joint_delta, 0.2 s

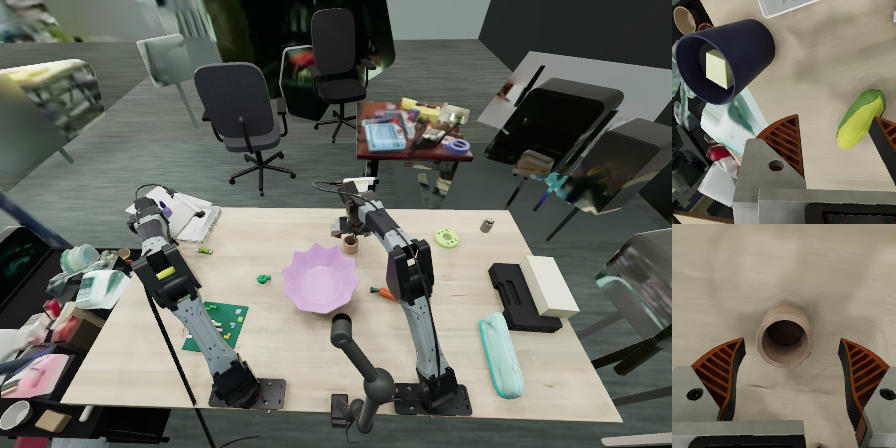R joints 24 136 129 -65 5 16, 499 -42 91, 31 6 -95, 14 -99 -1, 86. L joints 39 138 126 -57 -13 70, 409 633 84, 14 41 -90, -44 -79 -42, 65. Camera -130 -7 877, 66 3 -75, 3 -100 -1

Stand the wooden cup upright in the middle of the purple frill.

R499497497503498499501 L504499483501495500499
